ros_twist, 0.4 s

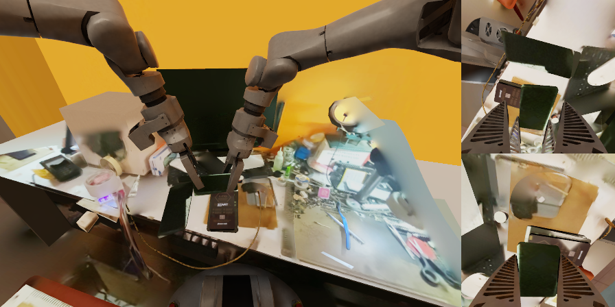R 347 29 98, -5 29 -96, -98 -18 0, 79. L 323 125 145, 8 -29 -95, 96 30 -1, 104. Base. Camera -120 23 508, 84 0 -55, 0 -100 0

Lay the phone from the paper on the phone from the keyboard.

right_twist: {linear: {x: -0.010, y: 0.018, z: 0.007}, angular: {x: 0.00, y: 0.00, z: 0.18}}
right_gripper: {position: 0.069}
left_twist: {linear: {x: 0.008, y: -0.023, z: 0.010}, angular: {x: -0.01, y: -0.01, z: -0.17}}
left_gripper: {position: 0.105}
cmd_vel: {linear: {x: 0.000, y: 0.000}, angular: {z: 0.000}}
